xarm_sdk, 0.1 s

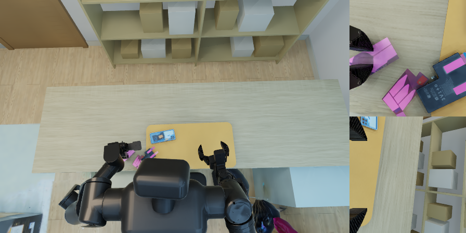R 277 -230 219, 83 11 -55, 15 -99 3, 105. L 261 282 16, 0 1 -100, -99 -15 0, 22. Camera 46 -44 1406, 31 1 -95, -2 -100 -1
right.set_servo_cartesian([277.5, -229.9, 219.0, 176.6, -56.7, 11.5])
right.set_gripper_position(850)
left.set_servo_cartesian([261.1, 282.1, 15.9, -179.7, 0.3, -81.2])
left.set_gripper_position(175)

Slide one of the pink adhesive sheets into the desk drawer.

left.set_servo_cartesian([261.0, 282.2, 13.7, -179.8, 0.2, -81.3])
left.set_gripper_position(177)
